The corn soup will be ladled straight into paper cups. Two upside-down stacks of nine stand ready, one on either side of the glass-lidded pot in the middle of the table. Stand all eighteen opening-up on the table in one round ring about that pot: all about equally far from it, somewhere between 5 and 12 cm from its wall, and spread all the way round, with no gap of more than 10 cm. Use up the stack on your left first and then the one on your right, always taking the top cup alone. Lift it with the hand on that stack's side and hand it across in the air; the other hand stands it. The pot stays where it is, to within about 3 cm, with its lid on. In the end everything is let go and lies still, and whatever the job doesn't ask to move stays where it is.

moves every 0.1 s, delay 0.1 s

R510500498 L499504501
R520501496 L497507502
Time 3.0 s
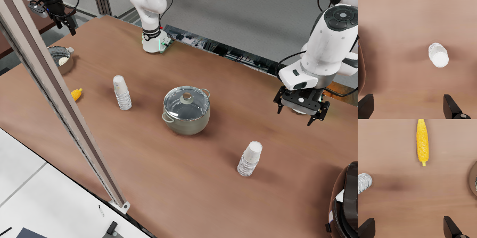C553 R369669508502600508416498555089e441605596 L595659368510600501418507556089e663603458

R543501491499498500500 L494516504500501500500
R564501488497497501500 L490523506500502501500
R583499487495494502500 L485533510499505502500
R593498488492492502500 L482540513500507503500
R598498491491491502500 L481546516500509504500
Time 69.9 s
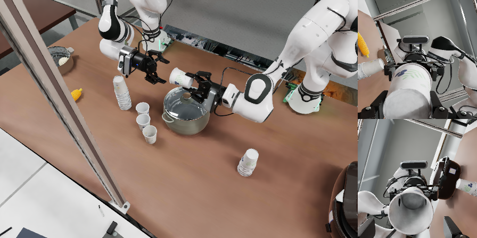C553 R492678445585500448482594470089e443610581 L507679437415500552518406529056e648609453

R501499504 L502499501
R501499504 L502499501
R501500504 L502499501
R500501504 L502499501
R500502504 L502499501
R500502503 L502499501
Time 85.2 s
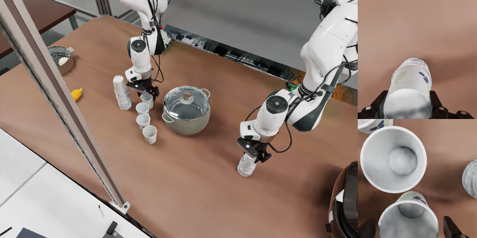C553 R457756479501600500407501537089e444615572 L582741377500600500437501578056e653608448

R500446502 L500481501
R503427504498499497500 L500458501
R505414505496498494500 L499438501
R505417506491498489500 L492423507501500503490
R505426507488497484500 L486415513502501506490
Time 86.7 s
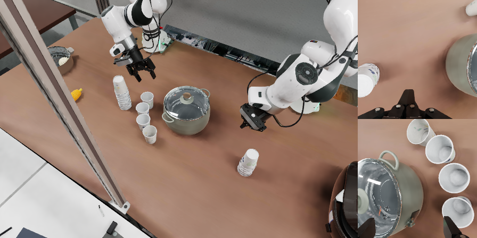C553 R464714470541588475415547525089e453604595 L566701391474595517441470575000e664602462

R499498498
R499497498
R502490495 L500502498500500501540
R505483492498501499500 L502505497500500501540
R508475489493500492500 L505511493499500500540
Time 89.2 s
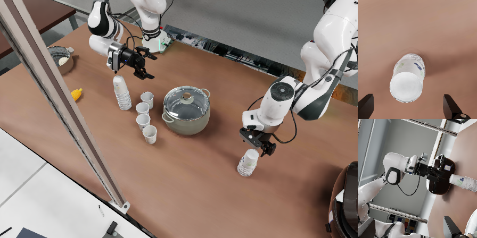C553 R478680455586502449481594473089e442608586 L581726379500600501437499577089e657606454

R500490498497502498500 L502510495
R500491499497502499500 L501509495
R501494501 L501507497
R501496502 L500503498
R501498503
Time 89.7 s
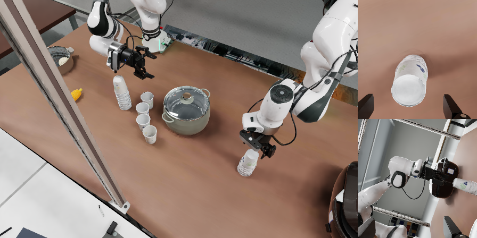C553 R478678453585499447483594471089e442608586 L581729378500600500437500578089e656606453

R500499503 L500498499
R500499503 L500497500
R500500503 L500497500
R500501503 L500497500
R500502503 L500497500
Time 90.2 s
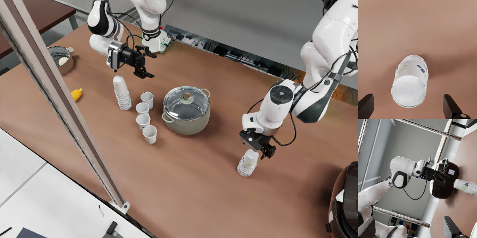C553 R478677453585499447482594470089e442608586 L581729378500600500437500578089e656606453

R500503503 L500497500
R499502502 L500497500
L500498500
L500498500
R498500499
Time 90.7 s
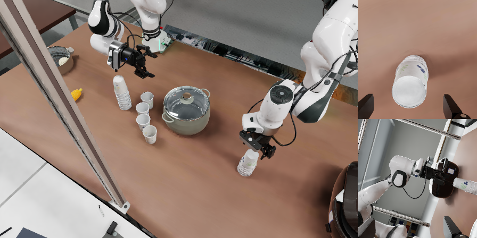C553 R478678454585499447482594471089e443608587 L581729377500600500437500578089e656606452

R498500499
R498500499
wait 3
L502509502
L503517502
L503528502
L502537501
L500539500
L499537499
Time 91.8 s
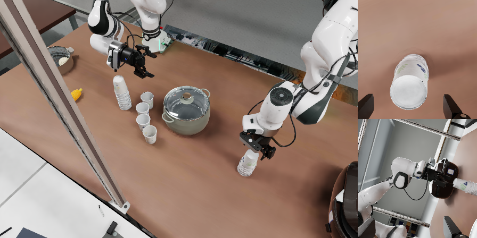C553 R478678454585499447482594471089e443608587 L582734378500600500437500578089e655607451

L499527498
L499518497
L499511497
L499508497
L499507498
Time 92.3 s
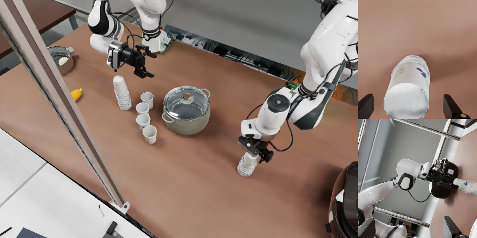C553 R478678454585499447482594471089e443608587 L582740378500600500438500578089e653608449

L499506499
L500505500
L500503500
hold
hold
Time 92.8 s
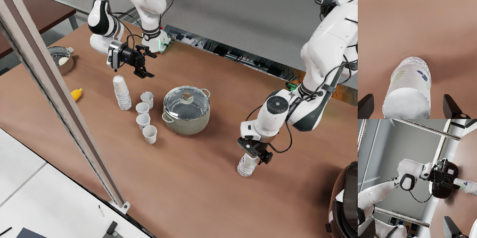C553 R478678454585499447482594471089e443608587 L582742378500600500438500578089e653609448

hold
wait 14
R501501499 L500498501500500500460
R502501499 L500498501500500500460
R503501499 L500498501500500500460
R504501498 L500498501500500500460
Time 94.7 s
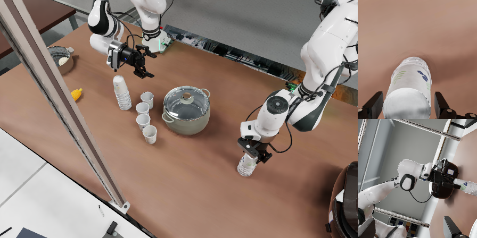C553 R478678454585499447482594471089e443608587 L582741378500600500437500578056e653609448

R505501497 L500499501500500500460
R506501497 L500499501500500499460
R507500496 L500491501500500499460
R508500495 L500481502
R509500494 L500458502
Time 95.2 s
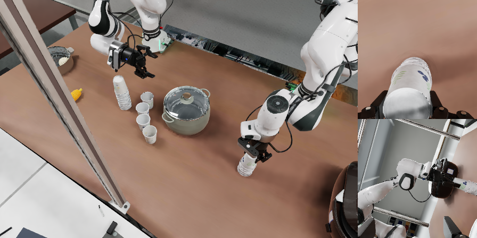C553 R479678454585500447481594471089e443608587 L582740377500600499437501578056e654608450

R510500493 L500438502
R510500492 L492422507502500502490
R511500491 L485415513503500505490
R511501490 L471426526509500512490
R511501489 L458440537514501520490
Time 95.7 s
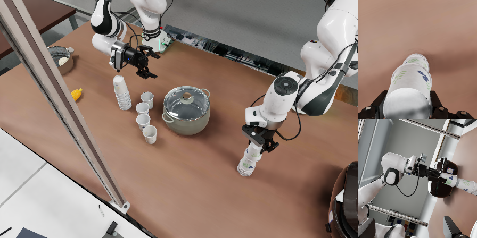C553 R482678453585501447481594471089e444608586 L580714379498600500436499577056e660604457

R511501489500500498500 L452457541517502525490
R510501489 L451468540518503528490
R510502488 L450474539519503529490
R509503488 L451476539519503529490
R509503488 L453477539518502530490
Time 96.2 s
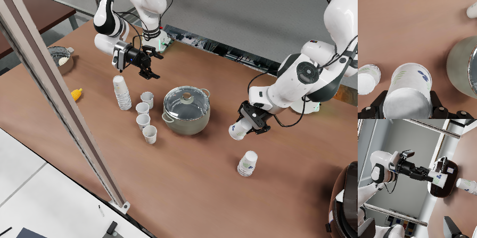C553 R486677451585502448480593470089e444608586 L563699393466592521443463573056e664602463

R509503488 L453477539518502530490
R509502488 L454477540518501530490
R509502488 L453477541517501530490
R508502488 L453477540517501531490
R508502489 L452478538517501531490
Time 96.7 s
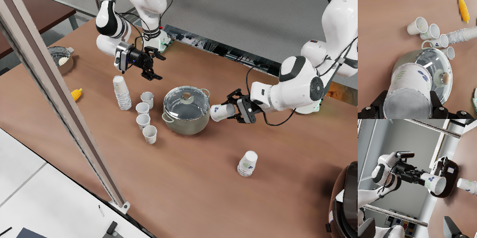C553 R488677450585501448480593470089e444608585 L545691409438567540463430561056e664602463

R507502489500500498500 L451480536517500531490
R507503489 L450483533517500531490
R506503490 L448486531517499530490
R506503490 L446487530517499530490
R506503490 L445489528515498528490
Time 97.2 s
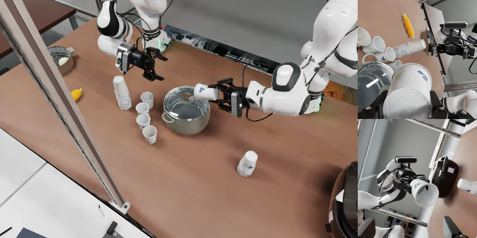C553 R490677449585502448480593470089e444609584 L529682425420530552493409542056e660603460

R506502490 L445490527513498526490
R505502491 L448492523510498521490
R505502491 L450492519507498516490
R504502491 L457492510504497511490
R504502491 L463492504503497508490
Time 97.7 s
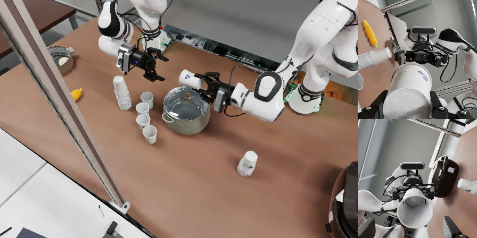C553 R491677448585502448480593470089e444609583 L514680439417505555513405529056e652606456

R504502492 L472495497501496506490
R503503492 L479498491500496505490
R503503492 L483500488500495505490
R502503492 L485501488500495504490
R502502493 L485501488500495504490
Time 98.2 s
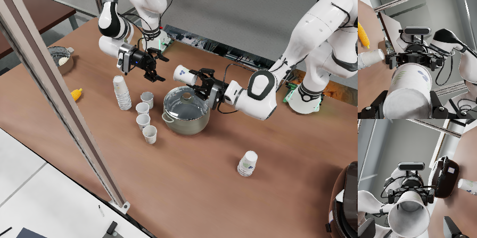C553 R492678447585501448481594471089e444609583 L512678440417503556515405528056e650607455

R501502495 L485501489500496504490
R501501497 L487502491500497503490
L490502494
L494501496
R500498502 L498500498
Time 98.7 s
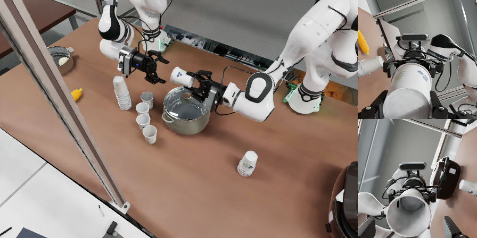C553 R492678445585500448482594471089e443610581 L508679437415501553517406528056e648609453

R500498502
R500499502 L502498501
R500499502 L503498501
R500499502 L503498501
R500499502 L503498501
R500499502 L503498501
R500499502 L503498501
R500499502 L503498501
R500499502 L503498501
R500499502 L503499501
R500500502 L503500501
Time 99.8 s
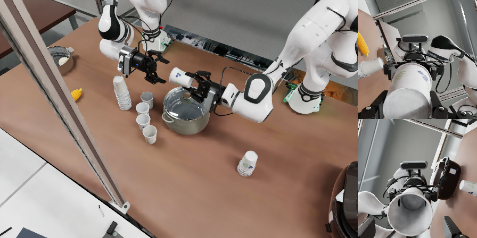C553 R492678445585500448482594470089e443610581 L507678437415500553518406529056e648609453

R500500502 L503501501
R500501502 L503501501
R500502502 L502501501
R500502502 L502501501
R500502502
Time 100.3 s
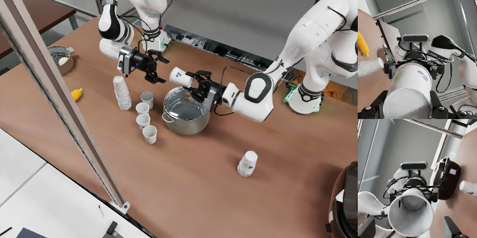C553 R492678445585500448482594470089e443610581 L508679437415501553517406529056e648609453

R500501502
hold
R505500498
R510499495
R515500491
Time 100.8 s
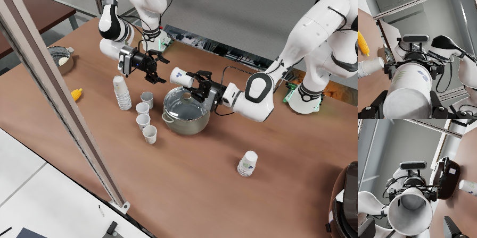C553 R493678446585500448482594471089e444610581 L508679437415501553517406529056e648609453

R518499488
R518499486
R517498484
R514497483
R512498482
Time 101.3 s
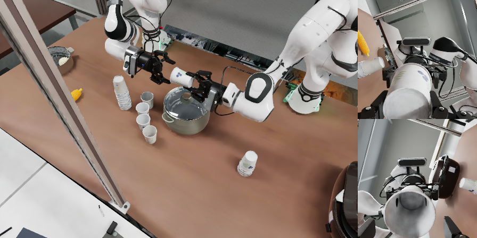C553 R499679445585502448481594472089e445610581 L508679437415501553517406529056e648609453

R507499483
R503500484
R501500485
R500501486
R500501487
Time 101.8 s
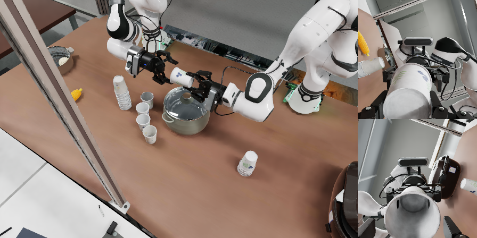C553 R501678443585501447480594471089e445611579 L508679437415501553517406529056e648609453

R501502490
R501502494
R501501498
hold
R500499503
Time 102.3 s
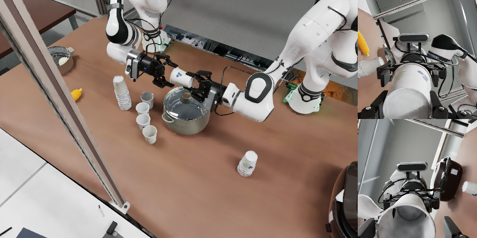C553 R501679439585499448483594471089e444613576 L508679437415501553517406529056e648609453

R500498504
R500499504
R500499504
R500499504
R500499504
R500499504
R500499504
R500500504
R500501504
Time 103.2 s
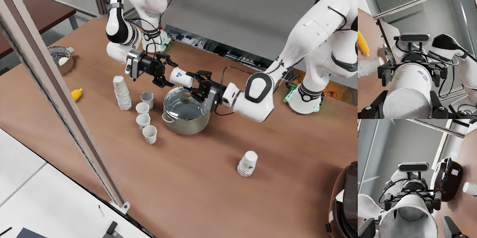C553 R501677439585499448482594470089e444612576 L508679437415501553517406529056e648609453

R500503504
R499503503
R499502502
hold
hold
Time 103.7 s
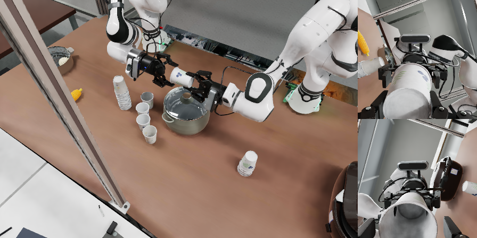C553 R502678440585500448482594470089e444612577 L508679437415501553517406529056e648609453

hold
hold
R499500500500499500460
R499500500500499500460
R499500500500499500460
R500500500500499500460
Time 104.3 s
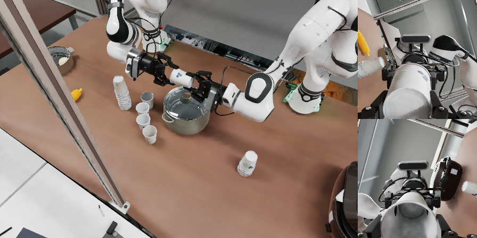C553 R501678440585500448482594470072e444612577 L508679437415501552517406529056e648609453

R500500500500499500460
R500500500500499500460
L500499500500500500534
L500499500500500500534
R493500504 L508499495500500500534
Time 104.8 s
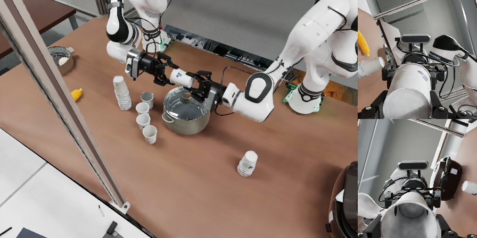C553 R501678441586501448481594470072e444612577 L508679437415501553517406529065e649608453

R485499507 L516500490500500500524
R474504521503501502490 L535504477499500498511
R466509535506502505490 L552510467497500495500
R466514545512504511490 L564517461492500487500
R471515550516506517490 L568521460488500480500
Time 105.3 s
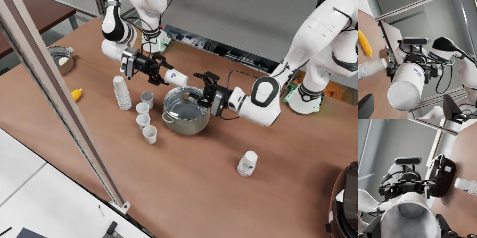C553 R492683446585508448477594475072e445610582 L517680428415505552514406531089e652607453

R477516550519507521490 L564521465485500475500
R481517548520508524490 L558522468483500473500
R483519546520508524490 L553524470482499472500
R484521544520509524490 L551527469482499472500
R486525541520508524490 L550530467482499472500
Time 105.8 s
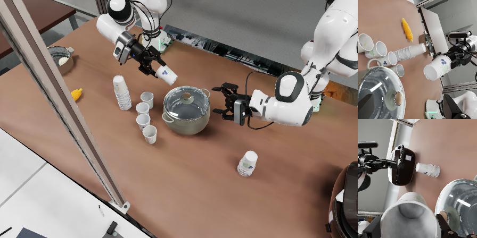C553 R482691464572549451447584506072e455604600 L540689412425546547481416551089e661603458

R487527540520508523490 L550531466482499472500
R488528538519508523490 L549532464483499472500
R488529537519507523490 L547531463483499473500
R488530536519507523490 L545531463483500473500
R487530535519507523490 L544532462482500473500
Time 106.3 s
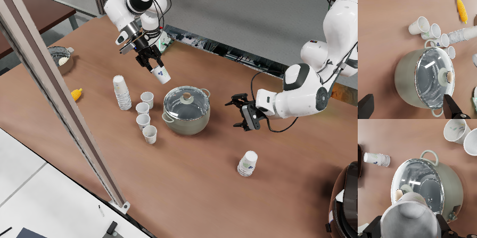C553 R476700476551578462427562529072e463602609 L556700400445576534456439566089e664602462

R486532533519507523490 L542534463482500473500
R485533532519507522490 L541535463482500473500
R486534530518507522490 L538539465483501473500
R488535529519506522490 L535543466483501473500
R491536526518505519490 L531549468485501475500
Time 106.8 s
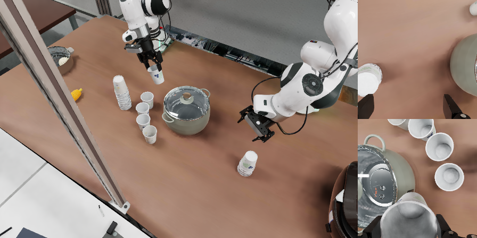C553 R470713488519596482416526548072e467603610 L573711387477596514439475575089e663603460

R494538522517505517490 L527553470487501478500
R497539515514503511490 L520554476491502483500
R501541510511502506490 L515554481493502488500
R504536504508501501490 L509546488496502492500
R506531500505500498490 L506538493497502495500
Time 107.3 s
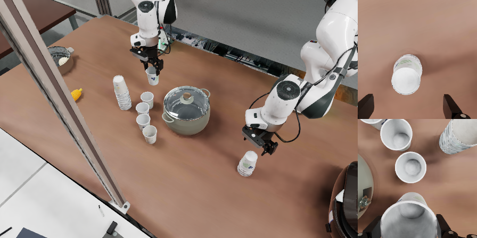C553 R465725497498600498417499556072e466603605 L581727378498600502436497577089e658605455

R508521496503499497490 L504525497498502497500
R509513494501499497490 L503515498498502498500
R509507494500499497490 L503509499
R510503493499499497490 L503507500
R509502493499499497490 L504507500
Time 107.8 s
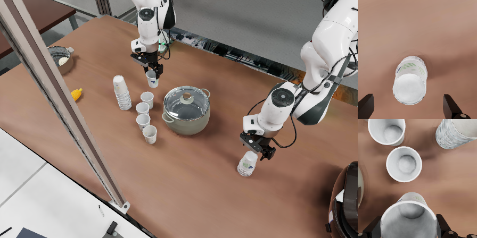C553 R465730497498600501417498556072e462603601 L581732377499600501437499577089e656606452

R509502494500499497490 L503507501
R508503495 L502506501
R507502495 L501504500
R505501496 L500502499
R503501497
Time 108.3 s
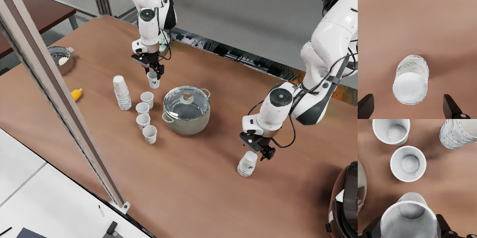C553 R467730496499600501417499555072e462604600 L582733378500600500438500578089e656606452

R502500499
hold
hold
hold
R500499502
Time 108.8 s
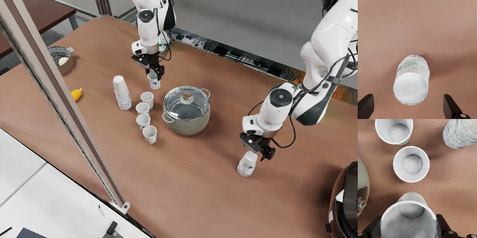C553 R468730495501600501417500556072e460604598 L582733377500600499438500578089e655607451

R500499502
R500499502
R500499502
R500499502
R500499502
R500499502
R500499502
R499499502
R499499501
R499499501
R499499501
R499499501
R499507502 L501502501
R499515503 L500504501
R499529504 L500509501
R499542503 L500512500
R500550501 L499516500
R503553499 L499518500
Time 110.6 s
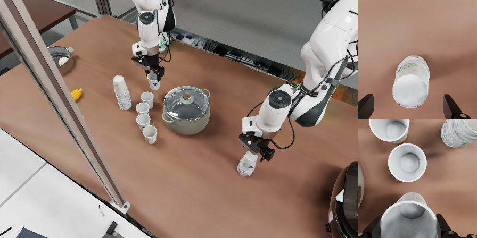C553 R466737498498600501416498555072e458604596 L582736377500600500437500578089e654607450

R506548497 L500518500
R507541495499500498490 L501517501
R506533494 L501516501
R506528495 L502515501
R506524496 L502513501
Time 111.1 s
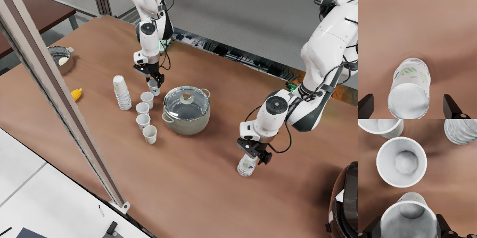C553 R466748498499600501416499554072e451607588 L581742377500600500437500578089e652609447

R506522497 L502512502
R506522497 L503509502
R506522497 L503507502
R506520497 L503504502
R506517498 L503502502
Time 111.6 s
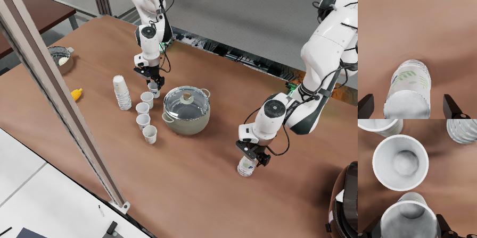C553 R466752497499600501416498554072e448608585 L581746377500600500438500578089e651610446

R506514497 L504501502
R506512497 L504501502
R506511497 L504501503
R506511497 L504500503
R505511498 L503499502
